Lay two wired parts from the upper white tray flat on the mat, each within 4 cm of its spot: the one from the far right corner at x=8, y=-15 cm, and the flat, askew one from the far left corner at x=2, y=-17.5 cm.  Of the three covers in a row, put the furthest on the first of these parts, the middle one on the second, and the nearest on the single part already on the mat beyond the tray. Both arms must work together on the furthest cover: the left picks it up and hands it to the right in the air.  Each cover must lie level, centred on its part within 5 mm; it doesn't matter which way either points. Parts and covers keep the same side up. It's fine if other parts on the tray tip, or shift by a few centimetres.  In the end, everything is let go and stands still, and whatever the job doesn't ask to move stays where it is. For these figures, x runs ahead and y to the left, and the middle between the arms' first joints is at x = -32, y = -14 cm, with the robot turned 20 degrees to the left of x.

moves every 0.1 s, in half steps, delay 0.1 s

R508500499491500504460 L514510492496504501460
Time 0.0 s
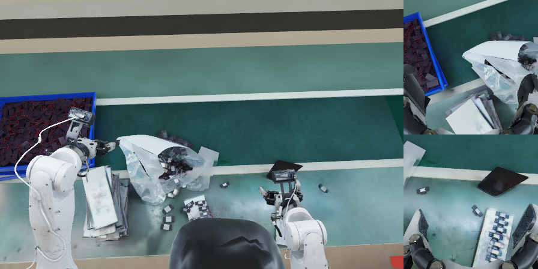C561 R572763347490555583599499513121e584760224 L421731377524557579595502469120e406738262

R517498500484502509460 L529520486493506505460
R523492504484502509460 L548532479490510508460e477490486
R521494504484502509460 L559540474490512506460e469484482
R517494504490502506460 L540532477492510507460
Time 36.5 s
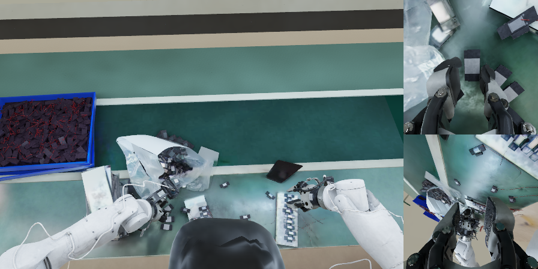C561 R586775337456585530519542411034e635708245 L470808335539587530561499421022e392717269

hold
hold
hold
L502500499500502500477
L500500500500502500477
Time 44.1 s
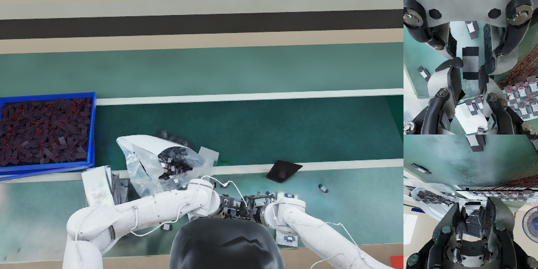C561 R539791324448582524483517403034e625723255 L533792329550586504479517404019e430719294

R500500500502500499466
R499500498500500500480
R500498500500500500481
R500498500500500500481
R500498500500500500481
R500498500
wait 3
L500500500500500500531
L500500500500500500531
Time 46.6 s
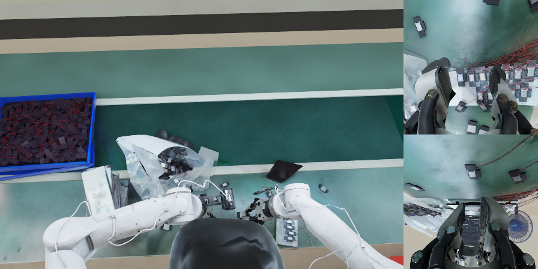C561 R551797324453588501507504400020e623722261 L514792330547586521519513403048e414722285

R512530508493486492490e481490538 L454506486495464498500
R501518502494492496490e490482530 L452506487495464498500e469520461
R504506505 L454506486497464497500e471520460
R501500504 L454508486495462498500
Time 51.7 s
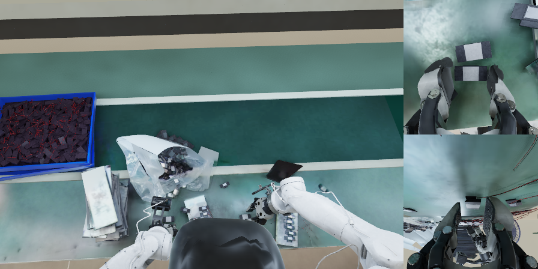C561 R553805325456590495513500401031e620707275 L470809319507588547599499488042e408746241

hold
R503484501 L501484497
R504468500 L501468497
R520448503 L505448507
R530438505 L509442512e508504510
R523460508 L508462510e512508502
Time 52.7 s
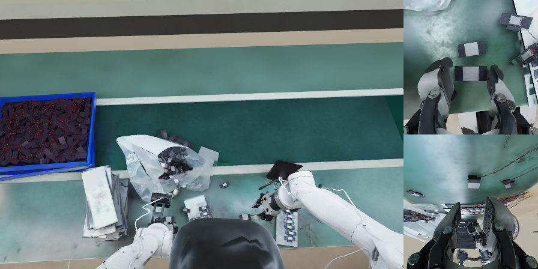C561 R557794326456590495513500401031e624702272 L470799320506589546599499487042e409746242

L503496501
L503496501
L503496501
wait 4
R525488509506504500500 L525494518
R552476518513508499500 L548488534
R546480518511508500500 L542490529
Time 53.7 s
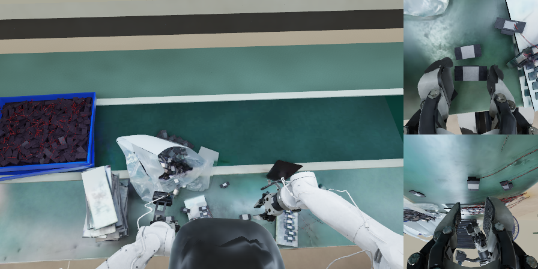C561 R562792327457590499510504401031e626702269 L475798323507588546599499488042e412748245

R543478517509508501500 L541496527e550518523
R551474519511510500500 L550502534501498502490e564522526
R565470523514512499500 L563500539
R540480514509506501500e513480480 L540502525
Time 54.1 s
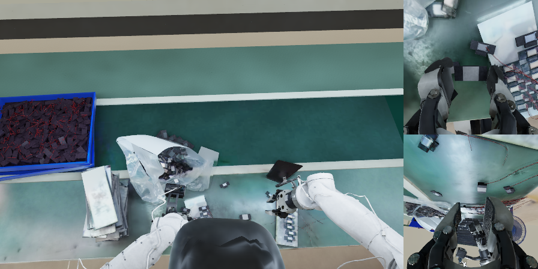C561 R573787330457590509504512401031e630699262 L485797329506588547599499489042e423751252

R538482515508506499500e512480482 L538502526
R552478518512508497500 L550504534e565508521
R563472522513510499500 L563502539e579508524
R540480514509508501500 L542504524
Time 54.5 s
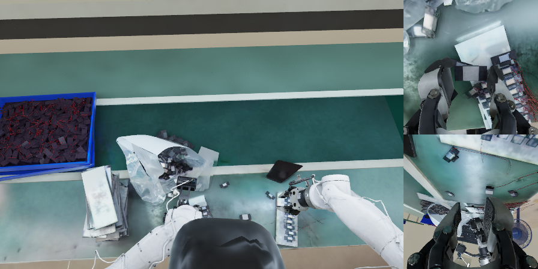C561 R582783333459589517499518402031e633696257 L495797335506588547599499488042e434752257

R533484513508506499500 L537502528
R536484514508506499500 L548502539500498500490
R543480517509508501500 L562500542e577492525
R530486511506504500500 L541502527e558496509
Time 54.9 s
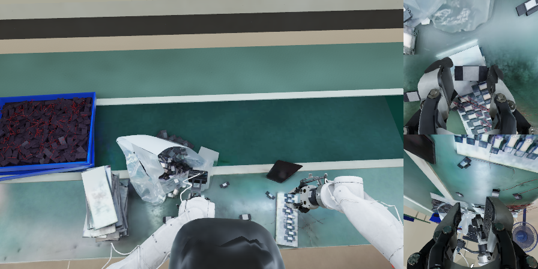C561 R590780336460588524495524403031e635695252 L505797342506588547599499489042e445751262

R523490508504504500500 L540506525
R521488509504504500500 L547508537
R526488511506504500500 L557504540
R516492507 L534502525
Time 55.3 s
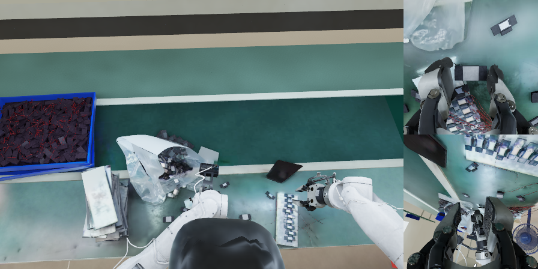C561 R594778337461588527493527404031e636695250 L515798349506588547599499489042e456748266

R508498503 L525506520
Re500488504 L527510519501498502490
Re500486504 L529510519
L522508517
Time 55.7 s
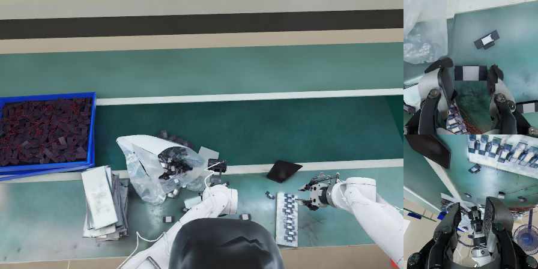C561 R595778337461588528492527404031e636694249 L520799352505588548599499490042e462745269

R497498503 L513506512
L513506510
L510508509
L509506507
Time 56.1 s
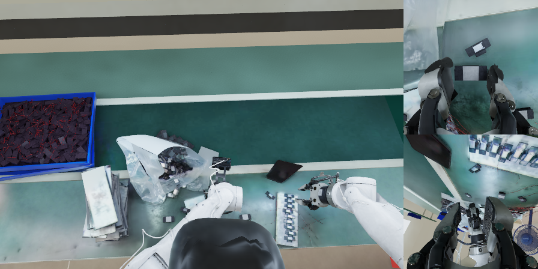C561 R595777338461587528492528404031e636693250 L523800354505588547600500490042e466743270

L509506507
L512506508
L509506507
L504504505
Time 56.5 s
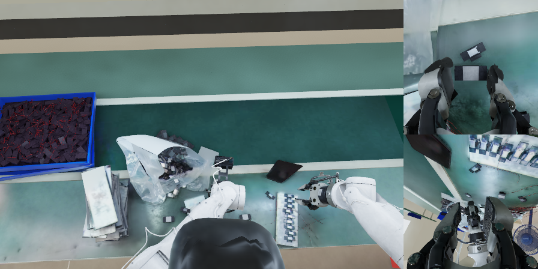C561 R595777338461587528492528404031e636693250 L525801356505588547600500490042e468741271

Le497494510
hold
L495502504
L496504501
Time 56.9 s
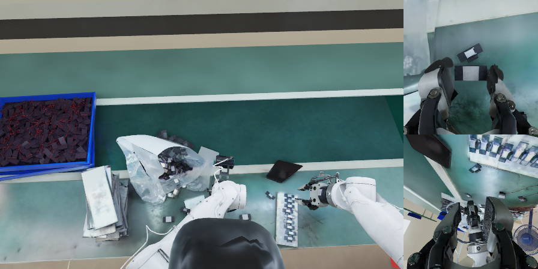C561 R595777338461587528492528404031e636693250 L526801356505588547600499490042e469741272

L496504501
L496502501
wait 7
L502508510
L503514518
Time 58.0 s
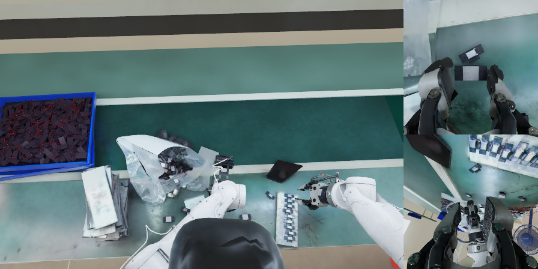C561 R595777338461587528492528404031e636693250 L525802357505588548600500490042e469740273

L504512516
L503510512
L504510509
L504510509
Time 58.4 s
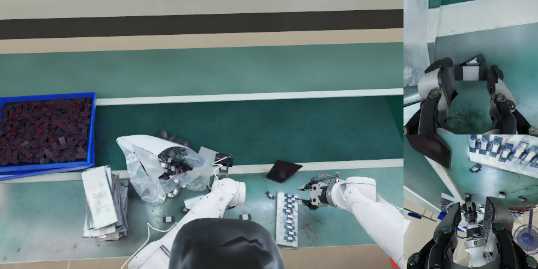C561 R595777338461587528492528404031e636693250 L525805360505588547600500490042e471738274

L504508509e501486514
L504510505e500488515
L497510508
L496508501
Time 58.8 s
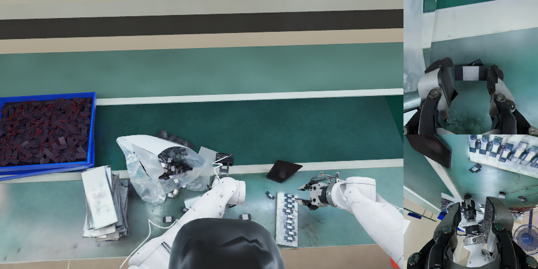C561 R595777338461587528492528404031e636693250 L526807361505588547600500490042e471737276

L502502499
hold
hold
L504500499
L504500499
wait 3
L504500499497500499514
L502500499497500499507
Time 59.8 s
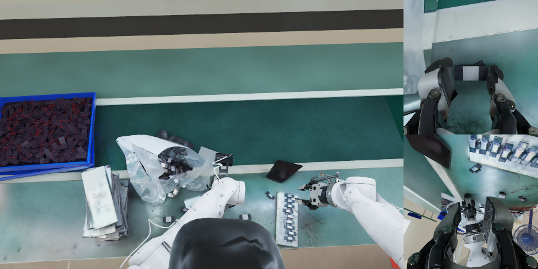C561 R595777338461587528492528404031e636693250 L526808361505588547600499490043e471736276

L499498503500500500505
hold
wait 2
L498480501
L498462501500504500500
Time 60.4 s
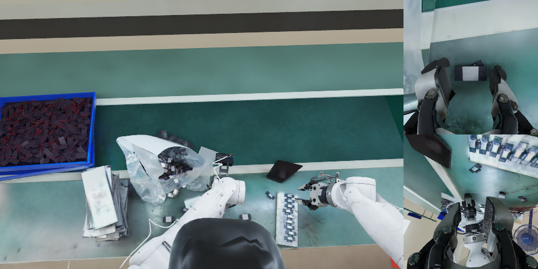C561 R595777338461587528492528404031e636693250 L526806361505589546600499490049e469737277

L484456493499518503500
L470456484497532503500
L454472477497536503500
L449486471499536503500
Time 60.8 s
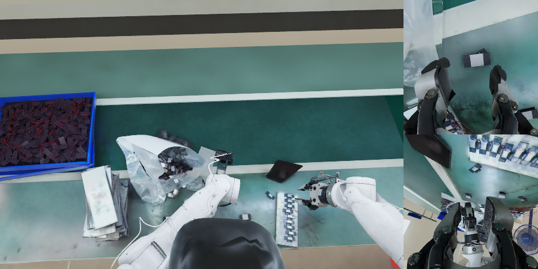C561 R595777338461587528492528404031e636693250 L521798358513590543596500471049e459739277

L445498466498536505500e410514497
L446500463498536505500e411506499
L444498467498536505500
L445500466497536503500
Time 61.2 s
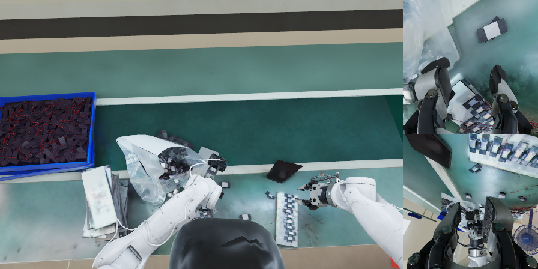C561 R595777338461587528492528404031e636693250 L511797351521591536584502446049e442742276

L445502466498534505500
L444502467496534506500
L445502464495536504500e425480500
L444502467497534503500e421472502
